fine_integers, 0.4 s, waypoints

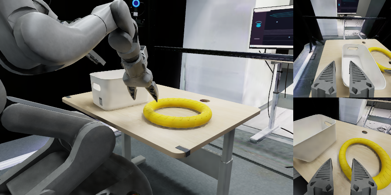R 458 -126 84, 56 32 -76, 50 -87 0, 84. L 456 200 196, 74 -10 -66, -11 -99 3, 60. Camera -164 -785 353, 66 69 -28, 72 -69 0
45850,-12618,8364,-27004,-7181,-9936,8418,45649,19954,19597,27949,-1274,12546,5964

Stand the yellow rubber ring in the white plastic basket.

50131,-10107,2141,-27007,-7176,-9933,8508,48825,19376,12880,27949,-1262,12547,6040
